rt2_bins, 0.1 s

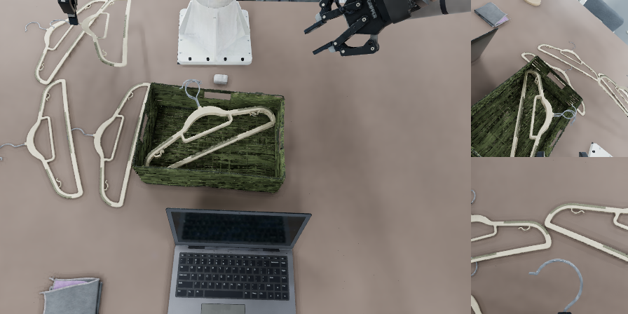R 112 -410 174, 29 -15 -95, -95 -12 -27, 2. L 434 177 418, -8 -67 -74, -77 -43 47, 37. Camera 855 -11 824, -42 7 -91, 5 100 5

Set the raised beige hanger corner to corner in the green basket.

0 142 144 141 121 120 144 254 128 118 127 128 128 128 150
